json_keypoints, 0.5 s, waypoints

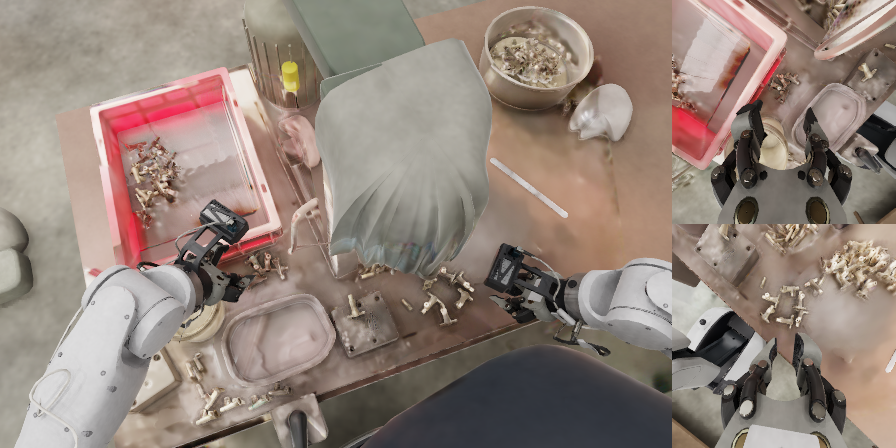R 262 -304 127, 46 33 -82, 57 -82 -1, 23. L 494 89 162, 29 -47 -83, -87 -50 -2, 54. Camera 203 42 937, 34 -17 -92, -45 -89 0
{"right": {"points": [206.5, -343.7, 225.8, 250.0, -286.5, 127.4, 274.4, -321.3, 127.1]}, "left": {"points": [459.3, 145.4, 262.0, 461.9, 70.5, 161.2, 526.4, 107.5, 162.8]}}

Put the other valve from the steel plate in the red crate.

{"right": {"points": [206.5, -343.8, 225.8, 250.3, -286.9, 127.4, 274.1, -320.8, 127.2]}, "left": {"points": [344.4, 69.2, 202.3, 312.3, 2.9, 100.4, 387.3, 0.2, 106.3]}}
